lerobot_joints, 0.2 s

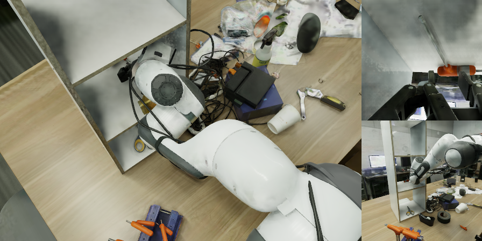R joints 16 48 -22 -81 -4 175 20, 902 -11 365, 75 -17 -64, 17 98 -7, 38. Camera 361 236 1115, 35 -28 -89, -63 -78 -1
{"j1.pos": 16.2, "j2.pos": 47.8, "j3.pos": -22.2, "j4.pos": -80.8, "j5.pos": -4.0, "j6.pos": 175.3, "j7.pos": 19.9, "grip.pos": 43}

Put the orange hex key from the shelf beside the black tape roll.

{"j1.pos": 14.4, "j2.pos": 51.2, "j3.pos": -21.0, "j4.pos": -75.2, "j5.pos": -3.3, "j6.pos": 173.6, "j7.pos": 19.2, "grip.pos": 43}
